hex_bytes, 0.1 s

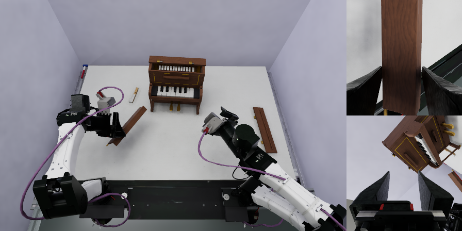R 182 706 430, -43 12 89, -60 70 -39, 54. L -220 805 392, 58 73 37, 81 -47 -34, 55. Camera 971, 1 86 51, 100 -1 0

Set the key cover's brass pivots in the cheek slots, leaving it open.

7E18258118007B878A6958418858517847D87F1DA5
